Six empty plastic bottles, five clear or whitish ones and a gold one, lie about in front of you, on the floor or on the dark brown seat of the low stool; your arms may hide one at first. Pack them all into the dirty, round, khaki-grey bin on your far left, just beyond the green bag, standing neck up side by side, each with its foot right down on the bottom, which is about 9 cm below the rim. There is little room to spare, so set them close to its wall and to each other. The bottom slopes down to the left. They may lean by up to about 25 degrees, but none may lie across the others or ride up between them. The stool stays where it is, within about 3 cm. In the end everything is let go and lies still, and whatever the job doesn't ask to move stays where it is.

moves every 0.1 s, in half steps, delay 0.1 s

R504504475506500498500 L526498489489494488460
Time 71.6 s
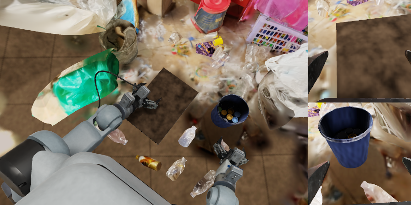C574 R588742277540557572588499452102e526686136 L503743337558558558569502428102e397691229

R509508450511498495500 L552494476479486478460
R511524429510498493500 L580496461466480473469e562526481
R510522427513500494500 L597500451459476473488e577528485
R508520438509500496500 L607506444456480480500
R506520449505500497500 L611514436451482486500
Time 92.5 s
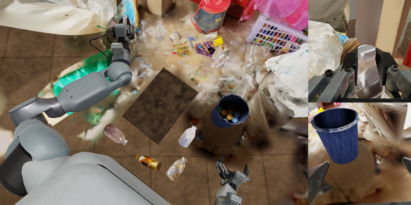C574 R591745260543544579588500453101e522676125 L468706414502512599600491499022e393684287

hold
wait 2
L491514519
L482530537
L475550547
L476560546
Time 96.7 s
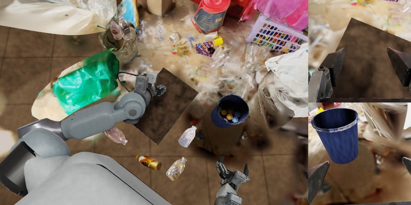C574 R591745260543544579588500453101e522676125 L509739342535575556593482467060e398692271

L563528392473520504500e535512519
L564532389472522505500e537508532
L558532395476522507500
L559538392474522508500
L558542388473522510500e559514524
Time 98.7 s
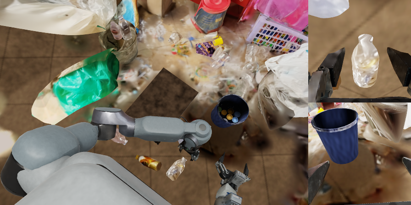C574 R591745260543544579588500453101e522676125 L540780261496596474575486435060e454697285

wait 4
L500522493
L497546485
L489552481e506492515
L488548484e510488525
L492538499
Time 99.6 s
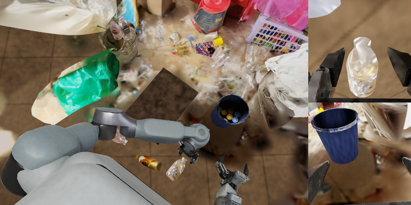C574 R591745260543544579588500453101e522676125 L541789257497596473575484436060e456696286

L492532499
L495522493498498501460e512486524
L497518492498498501460e515482531
L496512508503502500460
L495506503501502502471
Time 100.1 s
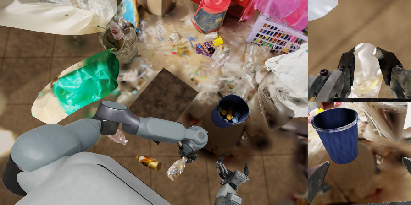C574 R591745260543544579588500453101e522676125 L541794256497596473575485436025e458694290

L494504502501500502476
L495502503501500502476
L497502502501500502476
L496502501
L496502501
hold
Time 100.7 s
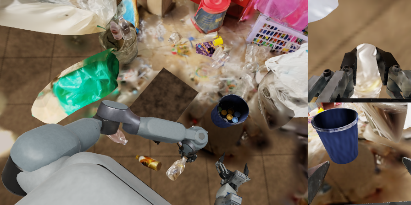C574 R591745260543544579588500453101e522676125 L540794256497596474575485436025e457693291

hold
L499478513498488497490
L499456523494478492490
L500424542494468485490e423482554
L500404552496460481490e406476557
L492394572504460478490
L488392572507460475490
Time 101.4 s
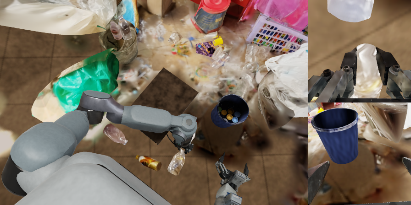C574 R591745260543544579588500453101e522676125 L537780268512596474588478459025e441690300

L478398577512464479490
L473404580516466481490
L468410586520468483490
L462416588521470485490
L459422590522474487490
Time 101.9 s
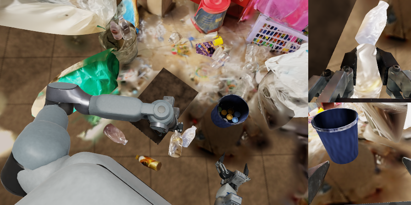C574 R591745260543544579588500453101e522676125 L529758291532595495594468486025e415683305

L454426594525474490490
L453430597527474493490
L452434598528476495490
L447440599527478496490
L446442600528478498490
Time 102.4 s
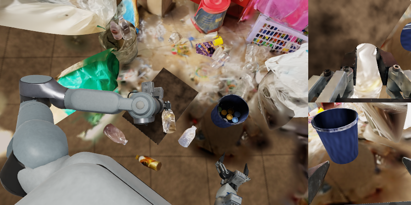C574 R591745260543544579588500453101e522676125 L513740321534589529593464501025e399672307

L445446602530480501490
L444450601531482502490
L439452604530480504490
L439454604530482504490
L439456607532482507490e478482496
